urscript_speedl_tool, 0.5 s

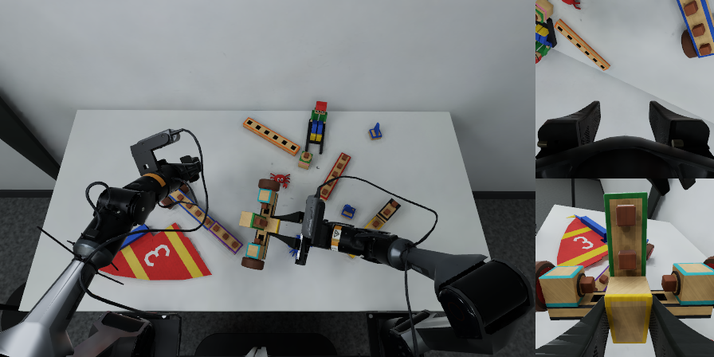R 29 746 228, -91 31 27, 20 -25 95, 31. L -179 671 344, 21 70 68, -90 41 -13, 53. Camera 884, 1 91 42, 100 -1 0

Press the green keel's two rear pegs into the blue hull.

speedl(in_tool([0.000, 0.000, 0.000, 0.00, 0.00, 0.00]), a=5) # right
rq_move(214) # right
speedl(in_tool([0.079, -0.005, 0.004, -0.01, 0.40, -0.59]), a=5) # left
rq_move(120) # left
